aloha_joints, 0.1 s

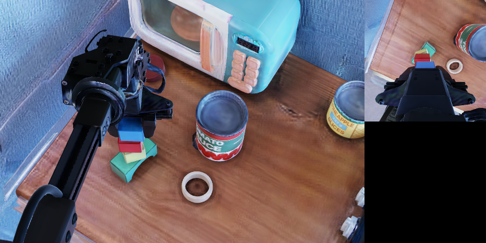R joints 23 18 3 -1 67 -8, 336 143 118, 1 -1 -100, 51 -86 1, 30. Camera 94 -88 781, 37 24 -89, 55 -84 0
[0.407, 0.316, 0.044, -0.012, 1.178, -0.134, 0.58]

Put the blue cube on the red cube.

[0.417, 0.318, 0.044, -0.012, 1.178, -0.134, 0.00]
